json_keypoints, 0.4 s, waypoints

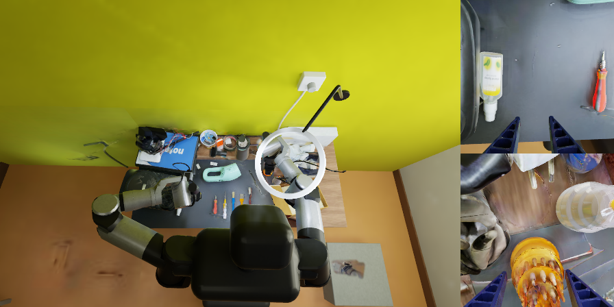R 450 -184 50, -11 -20 -97, -98 18 7, 56. L 260 246 151, 14 0 -99, 0 -100 0, 29. Camera 61 57 1308, 36 -1 -93, 2 -100 1
{"right": {"points": [463.0, -160.0, 166.5, 487.1, -191.3, 47.0, 412.8, -177.5, 52.4]}, "left": {"points": [243.0, 245.9, 270.1, 259.6, 221.6, 151.2, 259.8, 270.5, 151.3]}}

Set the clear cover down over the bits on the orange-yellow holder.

{"right": {"points": [464.0, -146.6, 234.6, 486.0, -185.5, 117.1, 413.2, -166.8, 121.3]}, "left": {"points": [243.7, 245.9, 270.1, 259.8, 221.5, 151.1, 259.6, 270.9, 151.2]}}
